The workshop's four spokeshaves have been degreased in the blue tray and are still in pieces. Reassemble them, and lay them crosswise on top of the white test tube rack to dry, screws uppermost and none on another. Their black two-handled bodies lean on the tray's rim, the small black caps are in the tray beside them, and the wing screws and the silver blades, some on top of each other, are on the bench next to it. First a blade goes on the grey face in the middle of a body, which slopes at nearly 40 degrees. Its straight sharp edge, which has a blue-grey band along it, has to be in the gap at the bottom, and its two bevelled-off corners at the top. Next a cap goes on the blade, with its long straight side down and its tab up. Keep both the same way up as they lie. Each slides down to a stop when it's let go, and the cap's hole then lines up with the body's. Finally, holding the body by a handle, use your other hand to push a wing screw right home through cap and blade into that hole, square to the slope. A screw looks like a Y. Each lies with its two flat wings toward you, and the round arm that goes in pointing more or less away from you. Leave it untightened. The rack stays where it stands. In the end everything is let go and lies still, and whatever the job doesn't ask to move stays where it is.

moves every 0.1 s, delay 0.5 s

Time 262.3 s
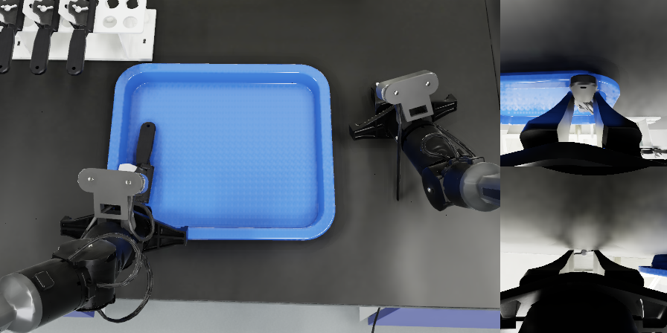C569 R553709365477548585404505472022 L459705312506578562400501507023

R500502499 L503499501
R500502498 L502499501
R500502498 L502499501
R500502499 L502499500
R500502499 L502499500
R500502498 L502499500
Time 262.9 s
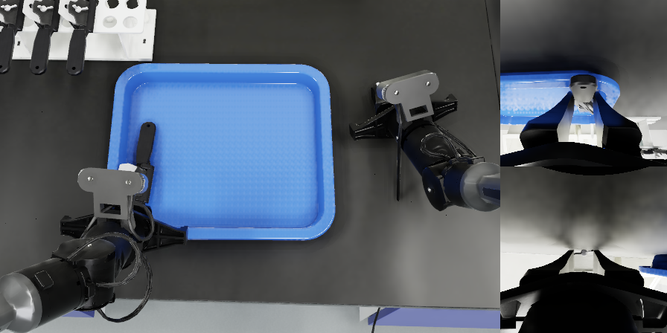C569 R553709365478548585404505472022 L458705312506578562400502507023

R500502498
R500502499
R498493498 L501489501
R497484498498500501490 L501480501
R488474495495503507490 L506469506502505499490
R479464495494506513490 L510462512503509499490
R470458496495507517490 L518466519504515498490
R465454499496508520490 L524473524504519497490
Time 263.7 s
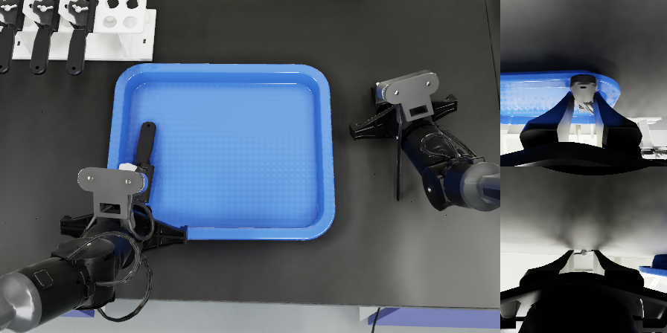C569 R553709365478549584404505472022 L459705312506578562400502507023

R464454500497509521490 L528479526504522496490
R464455499496509522490 L531481527505523495490
R466457499496509522504 L531482527506521494490
R466457499495508522500 L530481527506519493490
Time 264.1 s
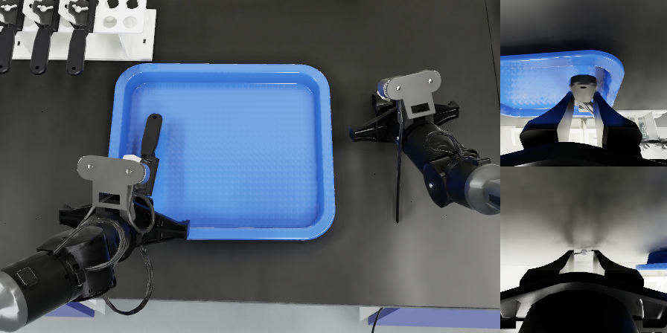C569 R552708360480559578403498477022 L461698314510579561401502513023

R467458499495508521500 L530479527507518493490
R467458498494508521490 L530477528508517492490
R468459498494508521490 L530475529509517492490
R468459497493507521504 L529474531509516491490
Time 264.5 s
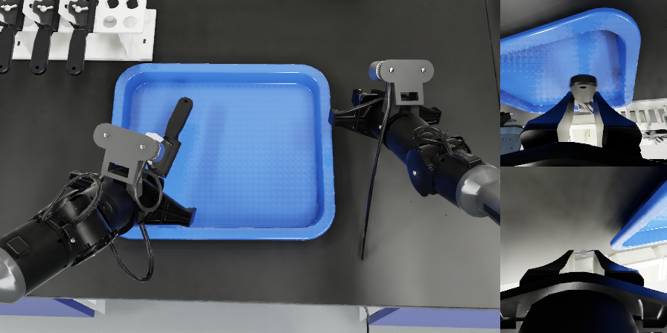C569 R542701357477565573403477490022 L466694320523579556406503534023

R468459497493507520500 L530472534509517491490
R469460497492507520500 L530471534509518491490
R469460496492507520490 L530470535509519492490
R470461496491507519490 L530470534508519492490
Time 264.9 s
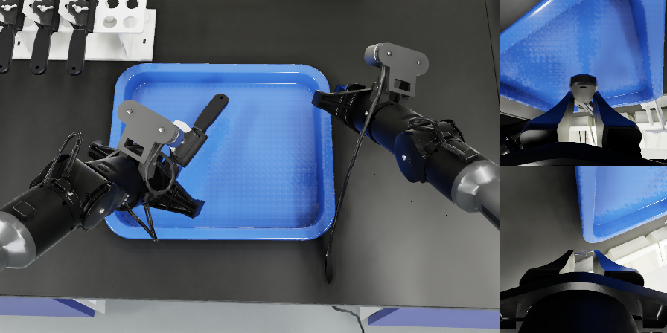C569 R534694355473570566409459506022 L473693325536580548416505553023

R469461495490506519504 L529470533507518491490
R470461494490506519500 L528469530507517491490
R470464494489505519490 L526469526506514491490
R470467494488505518504 L524469522506511491490
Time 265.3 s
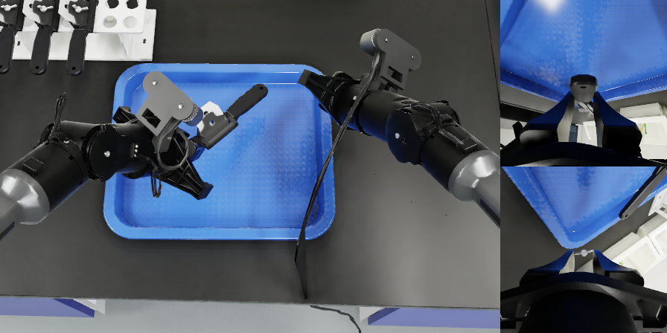C569 R526688352466574558420445522022 L481691333550578539431508572023

R477474496492503513500 L518471515505506492490
R478477497491503512490 L512473510504501492490
R479479497490503512490 L509473506504498492490
R481480498492503511504 L507473506504497492490
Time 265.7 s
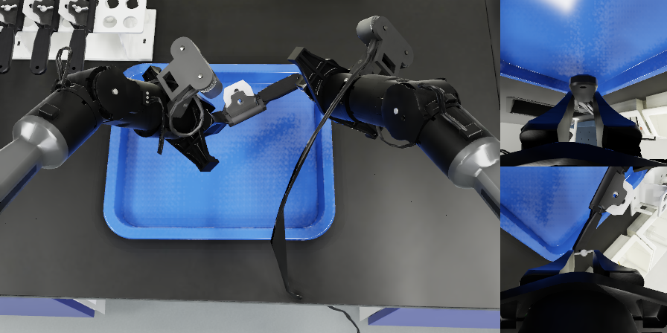C569 R519681350457576549433437538022 L489689342560575527451509587023

R483484500490504510500 L508472506504496492490
R485487503489504510500 L508472505504496492490
R486488503490504510490 L506475504503497493490
R488489503491504509490 L504480504503497494490
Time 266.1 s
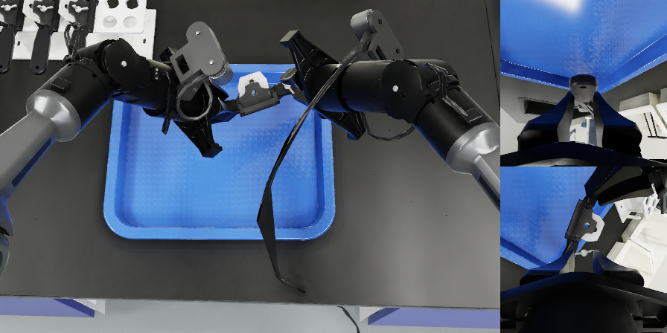C569 R513676348450576541443436551022 L492688345563575521460508591023

R489489503492503508504 L502487503502498496490
R489490503493503507500 L501494502
R490489502494502507500
R491487501497502506500
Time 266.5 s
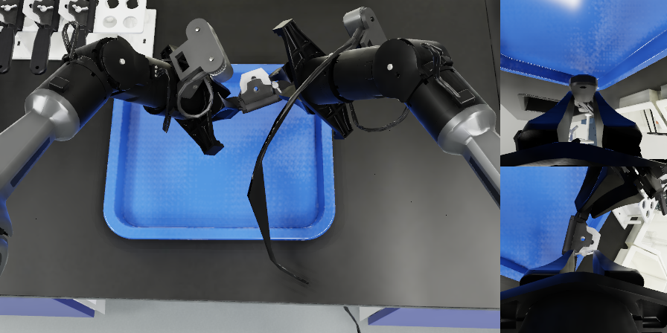C569 R510676348446578532450440562022 L493686346565572522460509591023

R492486499499501505490
R492486499500500504504
R492487498501500504500
R492487498501500504490
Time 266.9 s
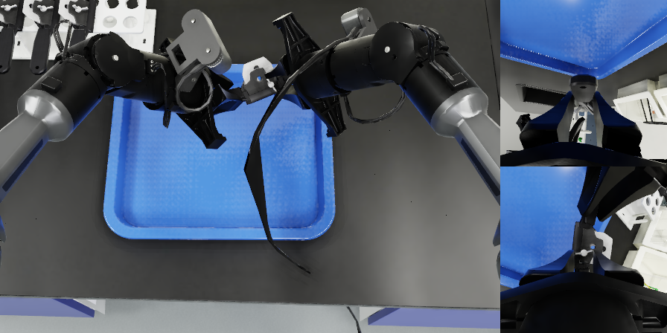C569 R508678350444579526455445570022 L494682347568569525458509590023

R493488498501500503490
R495489499502500502504
R496491499
R498493498
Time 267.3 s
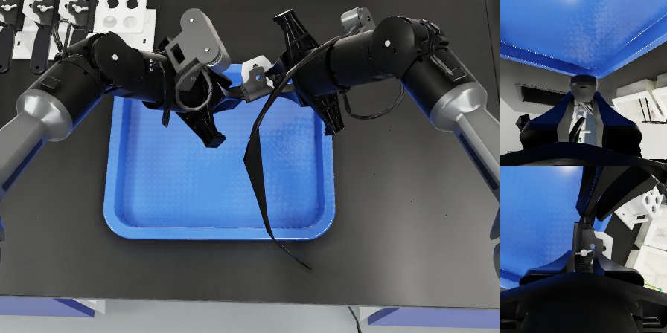C569 R508678350443579524457446573022 L494682347568569525458509590023

R499494499
R500496500
hold
hold
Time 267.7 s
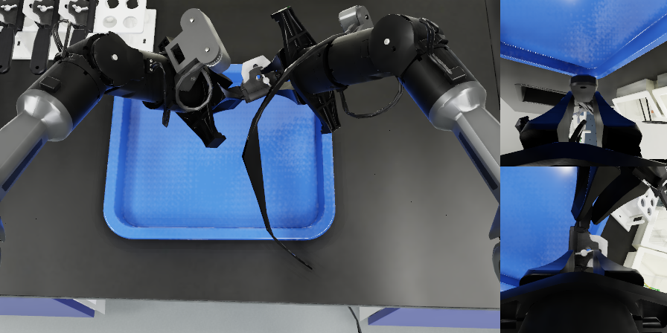C569 R507677350442578524458446573022 L494682347568569525458509590023

hold
R499500501497498502500
R498501501495496504490
R498504502495496503490
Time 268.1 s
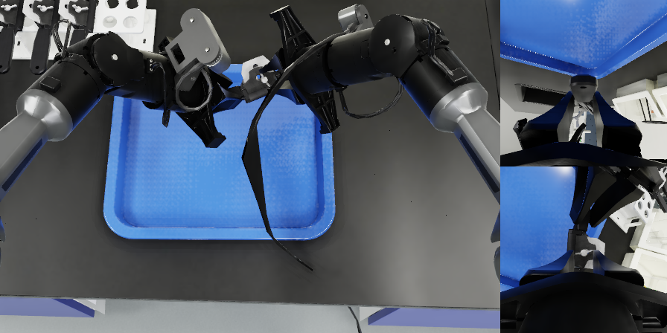C569 R506675350441577525458445572022 L494682347568569525458509590023

R500511503496497501504
R501512502497499499500
R501510501
R502508501
R502508501
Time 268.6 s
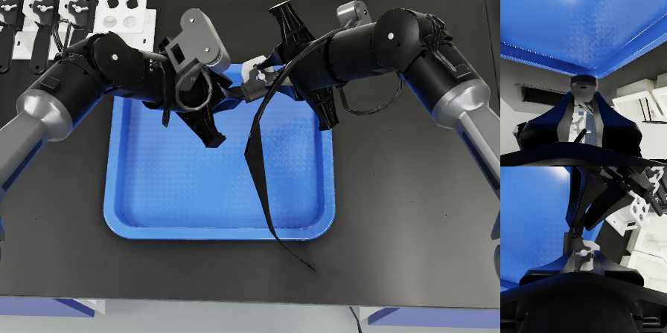C569 R505673350438575523459444572022 L494682347568569525458509590023

R502508501
R502507501
R502506500498499499490
R502504500499499500504
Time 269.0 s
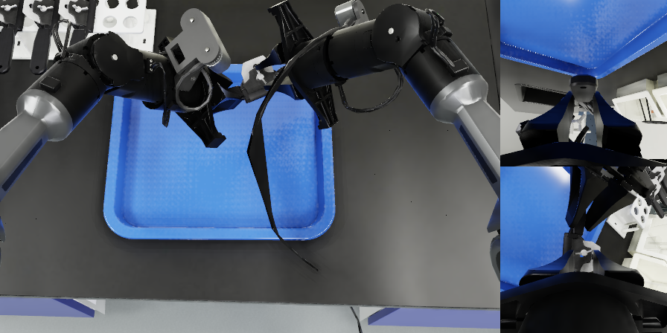C569 R505674350438575521458445572022 L494682347568569525458509590023

R501502500
R500501500500500500490
hold
R499500499499500500504
R500501499
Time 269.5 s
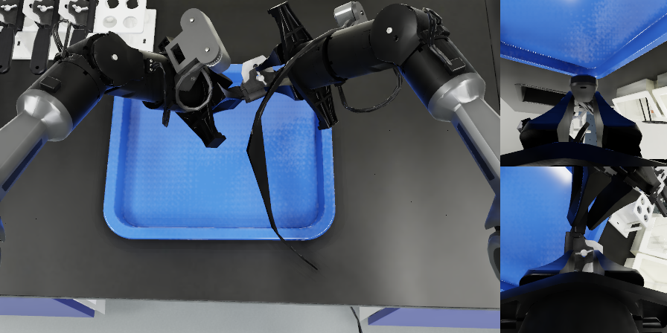C569 R505676351438576520458446573022 L494682347568569525458509590023

hold
R500501500
R499502501
R499502501
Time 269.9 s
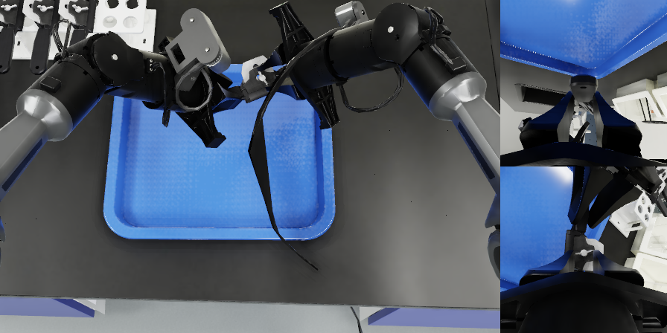C569 R505676351438576520458446573022 L494682347568569525458509590023

R499502501
hold
R499500502
hold
hold
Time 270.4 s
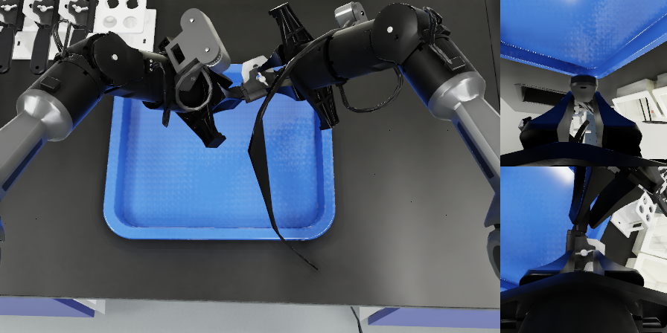C569 R505677351438576519457447573022 L494682347568569525458509590023

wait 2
R499501502
R499502503
R499502503
R500501503
R499501503
R499501503
R500500502
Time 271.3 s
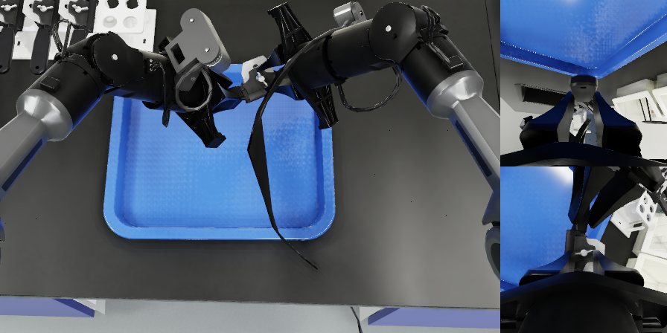C569 R505677351438576519457447573022 L494682347568569525458509590023

R500498501
R501498501502500500490
R500498501502500500504
R500498501
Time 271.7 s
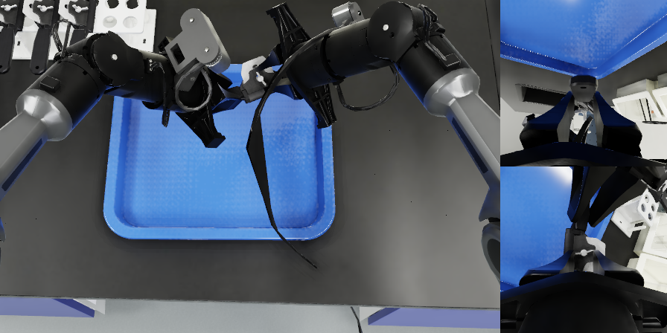C569 R505678352438576519457448574022 L494682347568569525458509590023

hold
hold
R500499500501500500490
R500499500500500500504
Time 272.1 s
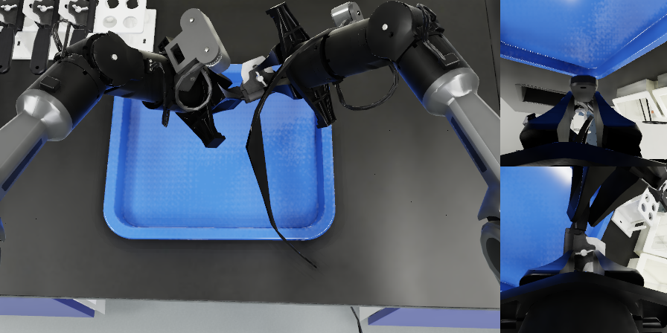C569 R505678352438576519457447574022 L494682347568569525458509590023

R500499500500500500514
R500499500500500500508
hold
hold
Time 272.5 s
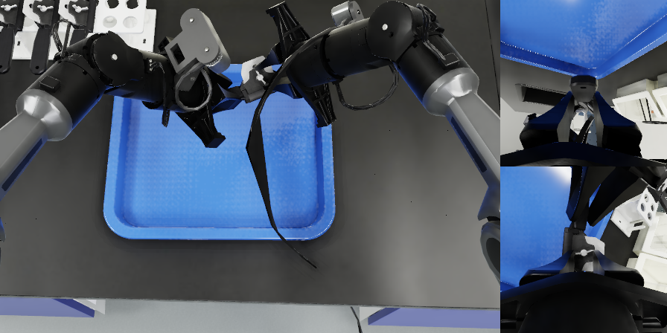C569 R505678352438576519457447573022 L494682347568569525458509590023

hold
hold
hold
hold
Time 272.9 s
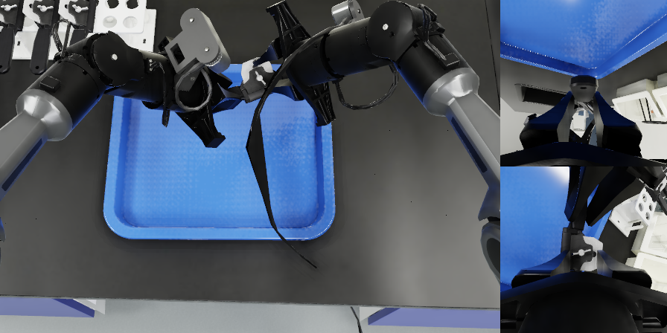C569 R505678353438576520458446573031 L494682347568569525458509590023

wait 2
R503497496
R505494494
R507490492
R508487492
R509487492
R509488492
R507492494
R505497497
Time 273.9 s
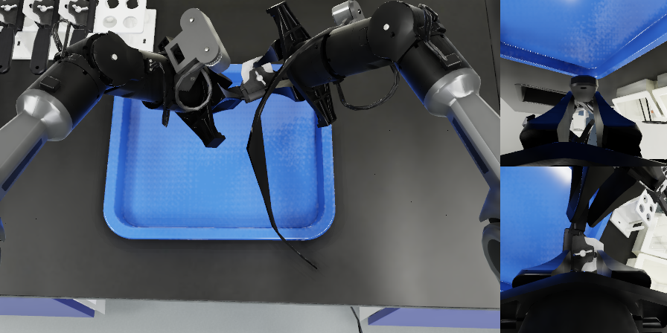C569 R505677352438576519457447573031 L494682347568569525458509590023

R504500498
R503501499
R503501499
R503501499
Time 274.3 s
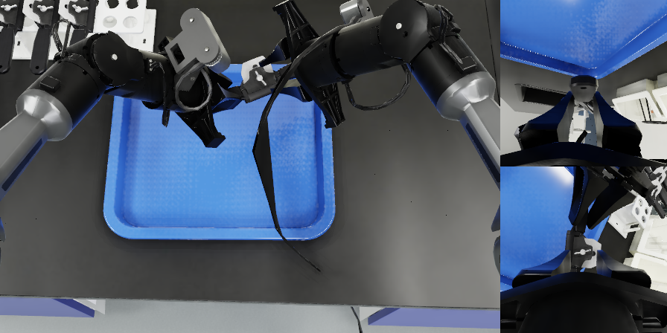C569 R507672350438576520457446572031 L494682347568569525458509590023

R502501500
hold
hold
hold
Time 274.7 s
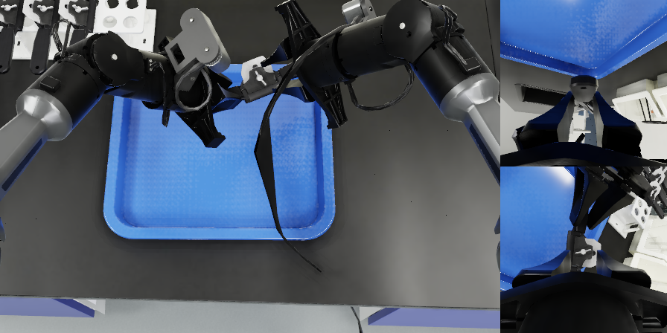C569 R507672349438576519457446573031 L494682347568569525458509590023

R505498495503497497500
R510496490507494494500
R515499487512490490500
R517502488515488487500
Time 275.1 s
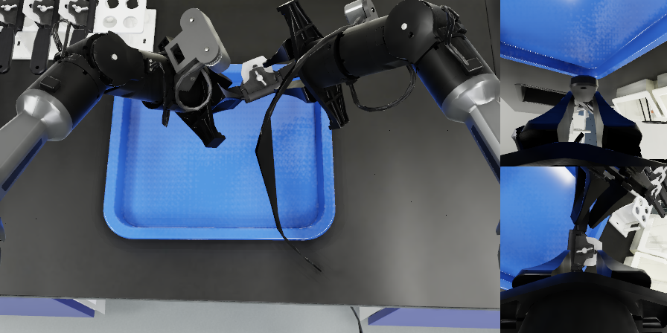C569 R508672349438576519457447573031 L494682347568569525458509590023

R517506489516486486500
R517507491517486486500
R516507493518486486500
R516506494518486486500
R516506495518486486500
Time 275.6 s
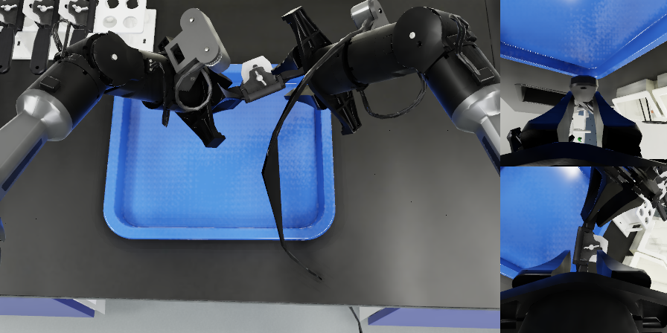C569 R512671345442579521449445566031 L494682347568569525458509590023

R516507495518486486500
R517508495519486486505
R517508496519486486505
R516508497519486485506
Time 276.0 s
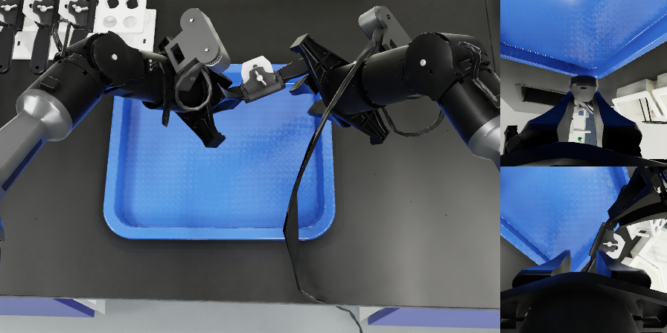C569 R518673340450583526432444548031 L494682347568569525458509590023

R516507497519486485500
R516507498519486485500
R517507498519486485500
R517507499519486484500
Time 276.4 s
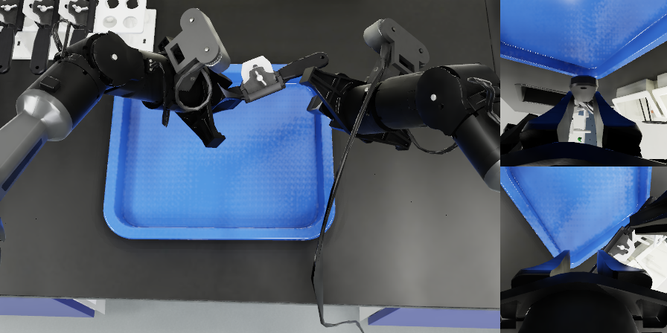C569 R524674336457584533419448527034 L494682347568569525458509590023

R517507499519485484500
R516507500520485484500
R516507500520485484500
R510505504515490489500
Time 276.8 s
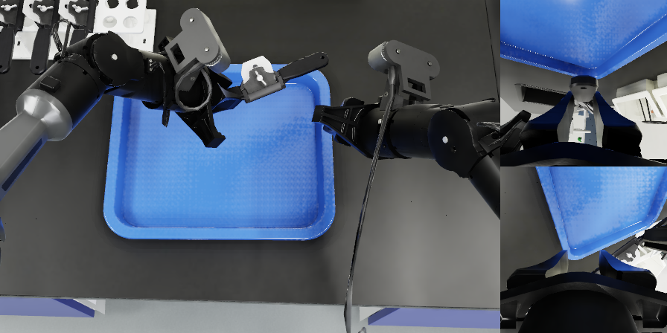C569 R531676331463583541410457505038 L494682347568569525458509590023

R508504505514490490500
R508503506513491490500
R509503506513491489500
R506502508510493492500
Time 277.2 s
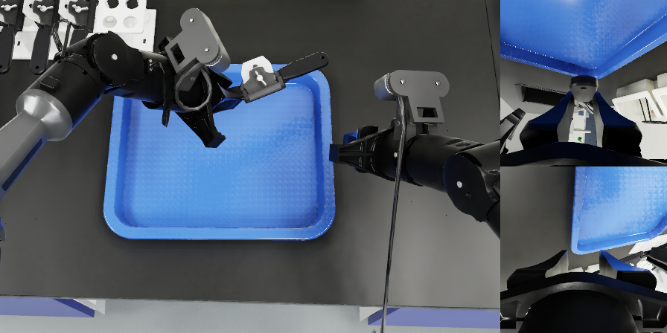C569 R537678327467580550405471484038 L494682347568569525458509590023

R505502509510494493500
R505503509510494493500
R505503508510494493500
R506503508510494493500
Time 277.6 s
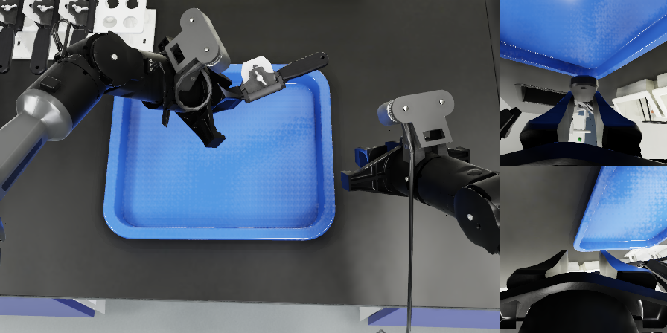C569 R541679324469577556406482472038 L494682347568569525458509590023

R506502509510494492500
R504501510508496494500
R501500512506498496500
R500500513505499497500
